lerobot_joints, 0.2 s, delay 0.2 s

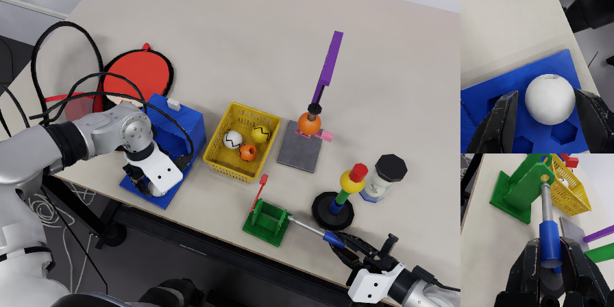R joints -31 -48 26 57 25 -69 69, 301 -149 76, 31 90 -32, 72 0 70, 16. L joints -77 67 -98 18 -24 -8 -68, 272 192 31, -10 -23 -97, -93 37 1, 47. Camera 74 -59 687, 43 21 -88, 44 -90 0
{"right_j1.pos": -30.5, "right_j2.pos": -48.3, "right_j3.pos": 26.1, "right_j4.pos": 57.0, "right_j5.pos": 24.9, "right_j6.pos": -68.7, "right_j7.pos": 69.5, "right_grip.pos": 19, "left_j1.pos": -77.2, "left_j2.pos": 66.9, "left_j3.pos": -97.7, "left_j4.pos": 18.3, "left_j5.pos": -24.2, "left_j6.pos": -7.8, "left_j7.pos": -68.5, "left_grip.pos": 55}

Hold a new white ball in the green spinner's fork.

{"right_j1.pos": -30.5, "right_j2.pos": -48.3, "right_j3.pos": 26.1, "right_j4.pos": 57.0, "right_j5.pos": 24.9, "right_j6.pos": -68.7, "right_j7.pos": 69.5, "right_grip.pos": 0, "left_j1.pos": -77.2, "left_j2.pos": 67.0, "left_j3.pos": -98.0, "left_j4.pos": 18.1, "left_j5.pos": -23.8, "left_j6.pos": -8.0, "left_j7.pos": -68.6, "left_grip.pos": 33}
